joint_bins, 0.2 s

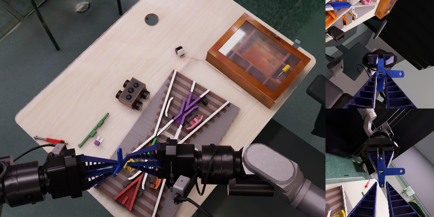R joints 6 -41 18 -112 51 -34 -60, 340 -66 227, 47 88 -3, 58 -29 76, 20. L joints -46 35 -36 -65 131 78 58, 346 -29 238, -23 -96 -18, 58 -28 77, 17. Camera 169 -56 1024, 29 -16 -94, -48 -88 0

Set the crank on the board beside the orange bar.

142 124 114 128 118 114 120 50 128 128 128 128 128 128 128 0
